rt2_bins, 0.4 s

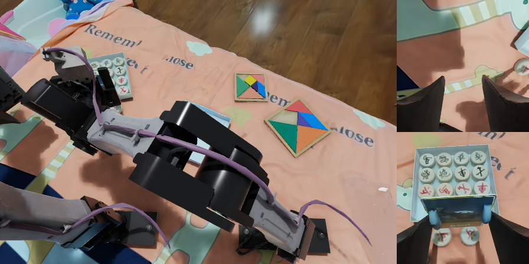R 342 282 125, 89 29 -35, 28 -96 -6, 69. L 259 446 140, 21 23 -95, 75 -67 0, 47. Camera 49 -11 601, 35 3 -94, 4 -100 -2

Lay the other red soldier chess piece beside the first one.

0 128 128 128 128 128 128 66 128 128 128 128 128 128 119
